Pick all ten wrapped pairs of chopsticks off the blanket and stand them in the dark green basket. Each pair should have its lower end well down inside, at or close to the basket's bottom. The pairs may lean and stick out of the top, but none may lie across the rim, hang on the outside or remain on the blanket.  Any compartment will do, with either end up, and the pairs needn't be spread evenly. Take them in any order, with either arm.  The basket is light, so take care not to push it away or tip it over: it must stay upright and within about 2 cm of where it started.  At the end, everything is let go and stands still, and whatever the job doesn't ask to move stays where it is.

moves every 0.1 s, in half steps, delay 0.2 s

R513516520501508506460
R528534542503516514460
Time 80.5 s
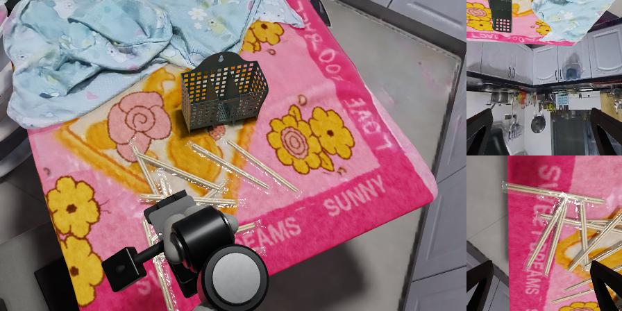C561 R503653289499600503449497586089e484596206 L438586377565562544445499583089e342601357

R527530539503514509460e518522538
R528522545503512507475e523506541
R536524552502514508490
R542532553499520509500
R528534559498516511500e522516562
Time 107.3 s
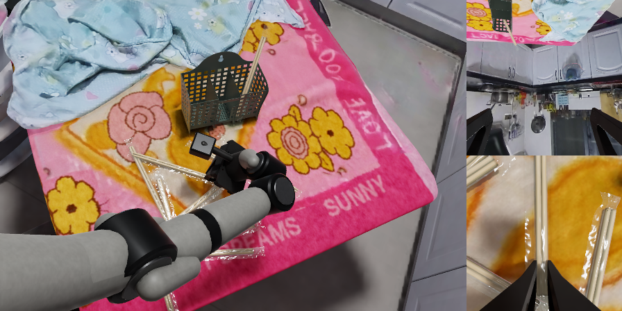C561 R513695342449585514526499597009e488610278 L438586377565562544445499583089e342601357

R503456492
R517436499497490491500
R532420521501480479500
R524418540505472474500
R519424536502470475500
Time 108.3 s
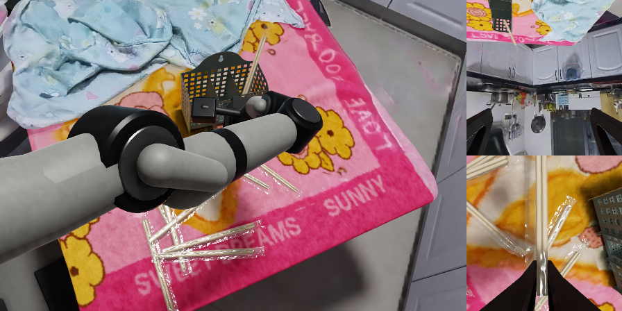C561 R520668350470595505500494600009e487577293 L438586377565562544445499583089e342601357

R524420544502478468500
R522418547503480466500
R523420546503480466500
R522422543501480465500
R523424546504482464500
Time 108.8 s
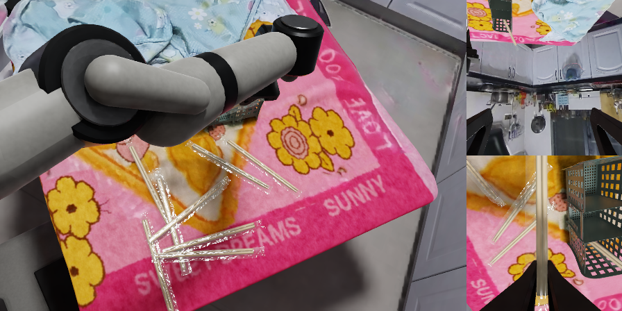C561 R526648362497600506480494598009e480564300 L438586377565562544445499583089e342601357

R521426549504484464500
R520428546504486464500
R520434546504486464500
R517436551505486463500
R516446553507486464500
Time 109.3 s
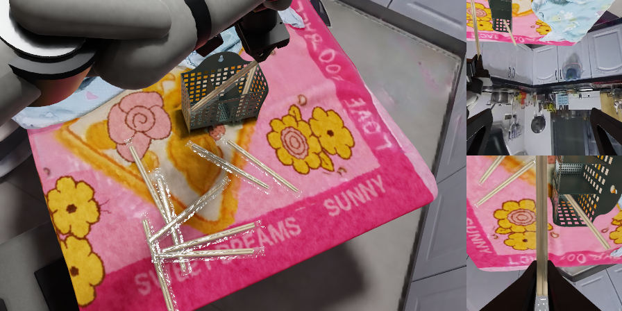C561 R531629373525596511464499593009e471556304 L438586377565562544445499583089e342601357

R512450555507486464500
R514462552507488464500
R512472548507490467500
R504486534507492478500
R505492525505494482500
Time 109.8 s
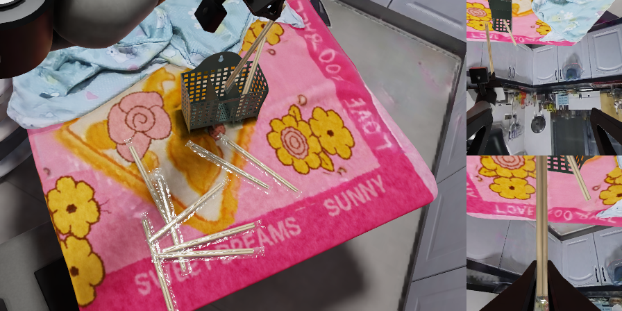C561 R535617387551583521454506589009e463553308 L438586377565562544445499583089e342601357

R509494523504496479500e488522504
R509498523505496482500e492524502
R500500526508496488500
R499500516504498493500
R498508511502498494500
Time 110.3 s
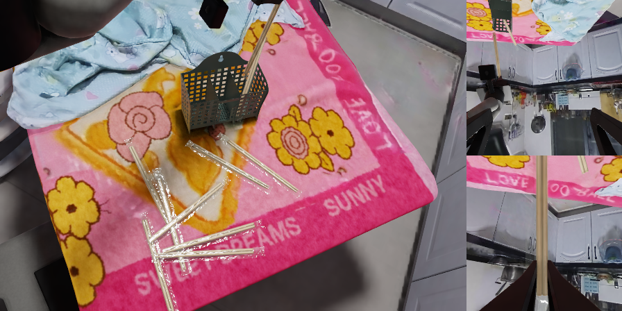C561 R537615393563573527451510587009e459556310 L438586377565562544445499583089e342601357

R505506508501498491500
R506506509501498491500e508512495
R503506509503498492500e514510490
R503506507503500495500
R511498505503502492500
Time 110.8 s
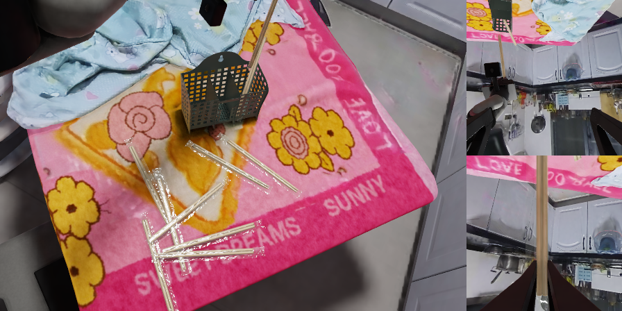C561 R536615398567567532448511585009e458558310 L438586377565562544445499583089e342601357

R512494503502502494500
R506500499
R506506494e515500491
R507506493e514500493
R508502495
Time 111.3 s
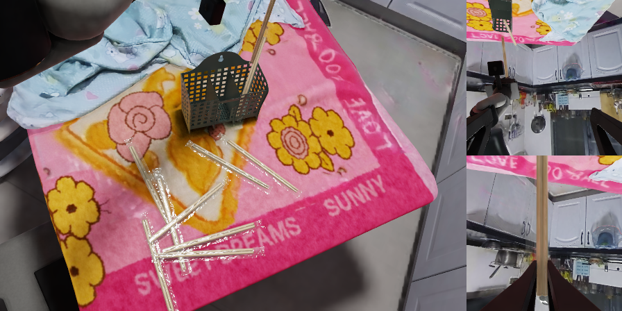C561 R536615399569564534448511585009e460559309 L438586377565562544445499583089e342601357

R508500495
R509500494
R509500494
R508500495
R508500495
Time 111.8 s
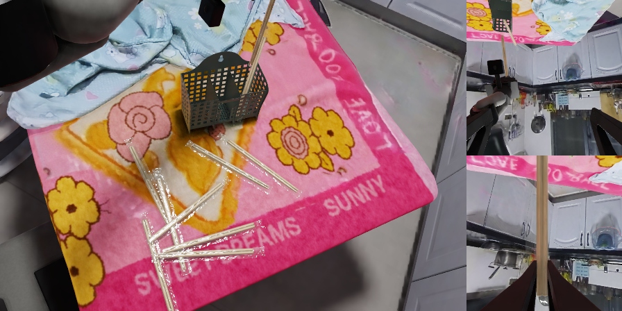C561 R536615399568565534448511585009e462559308 L438586377565562544445499583089e342601357

R509500494
R507502493
R507502493
R508502495
R507500497
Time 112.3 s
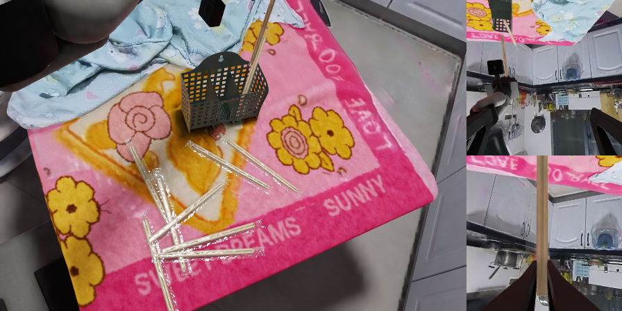C561 R536615399568565533448511585009e462559308 L438586377565562544445499583089e342601357

R508500495
R506502494
R506502494
R506532487494502501509
R506562483490502505500
